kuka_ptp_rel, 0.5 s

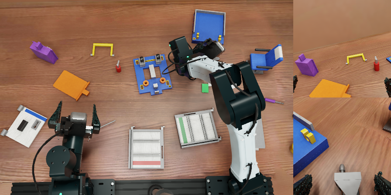R joints 21 132 81 -17 59 67, 480 -226 35, 48 -74 -47, -85 -53 -3, 63. L joints 3 1 0 -5 5 15, 242 246 186, 100 -4 -8, -6 -97 -24, 90. Camera 18 46 899, 33 -1 -95, -3 -100 0

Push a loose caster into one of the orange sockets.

R: PTP_REL {A1 -1.10, A2 0.75, A3 -0.19, A4 2.47, A5 -0.67, A6 -1.75}
R: GRIP(54.9)
